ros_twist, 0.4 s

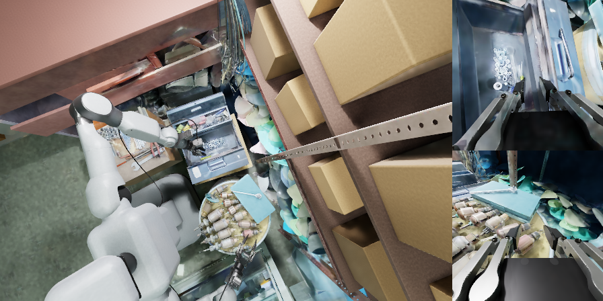R 377 -274 99, 74 41 -54, 55 -82 14, 49. L 343 272 -16, 35 -42 -83, -17 -91 39, 28. Camera 427 138 1230, 3 7 -100, 90 -44 0

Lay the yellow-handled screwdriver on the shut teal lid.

right_twist: {linear: {x: 0.000, y: 0.000, z: 0.000}, angular: {x: 0.00, y: 0.00, z: 0.00}}
right_gripper: {position: 0.050}
left_twist: {linear: {x: -0.026, y: -0.019, z: -0.221}, angular: {x: 0.00, y: 0.02, z: 0.00}}
left_gripper: {position: 0.023}
